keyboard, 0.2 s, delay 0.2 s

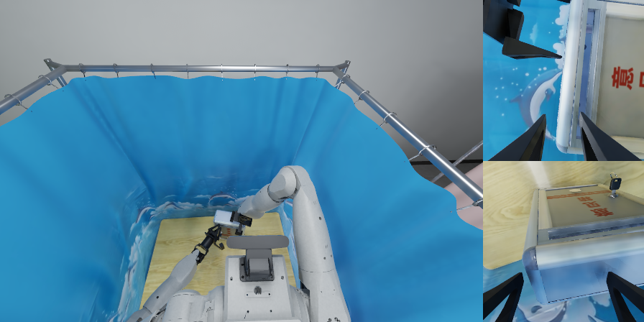R 27 1146 547, -13 96 23, -96 -18 20, 90. L -108 1158 507, 55 -1 84, 9 99 -5, 37. Camera 1440, 2 72 69, 100 -3 0

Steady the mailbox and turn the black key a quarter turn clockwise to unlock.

R> x1 L> a2 f9 s3 k7 q1 l10 x5
